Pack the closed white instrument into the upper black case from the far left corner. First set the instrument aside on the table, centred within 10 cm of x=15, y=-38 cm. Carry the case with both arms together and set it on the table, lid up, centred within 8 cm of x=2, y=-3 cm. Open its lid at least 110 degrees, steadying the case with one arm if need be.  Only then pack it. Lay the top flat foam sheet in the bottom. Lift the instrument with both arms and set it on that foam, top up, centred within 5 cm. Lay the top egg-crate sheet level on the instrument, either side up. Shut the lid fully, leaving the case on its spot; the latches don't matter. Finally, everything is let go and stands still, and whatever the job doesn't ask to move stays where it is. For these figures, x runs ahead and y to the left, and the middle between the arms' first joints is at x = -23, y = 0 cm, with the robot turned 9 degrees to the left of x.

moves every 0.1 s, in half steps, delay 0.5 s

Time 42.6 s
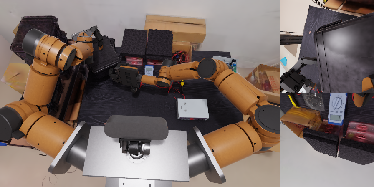C565 R482752409532558575578528444149e579665357 L420736449543584467420553529116e423634354

R501480503e512496508 L503484499
R499494502 L502496501
hold
hold
hold
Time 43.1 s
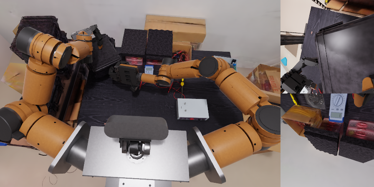C565 R481747409532558575578528445149e580662358 L421731448543584467420552529116e420630353

R503498499 L502500496
R505498498 L503498495496500498500
R507498499 L504496496
R506498501 L506498496497500496500
R513498496500498500500 L510496489496500496500
R521496490 L514494485494498495500
R524496492498498499500 L517494484493498496500
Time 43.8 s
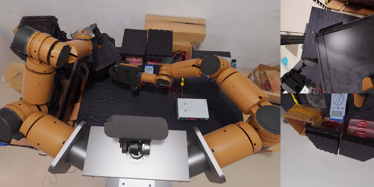C565 R482746408532558575578528444149e582661359 L421730448543584467420553529115e419628353

R525498490496498498500 L520494483493500496500
R525496490498498499500 L521494481494500495500
R516496495 L513496488
R518496496498498499500 L513498488496500498500
R522496491 L516496481495498497500
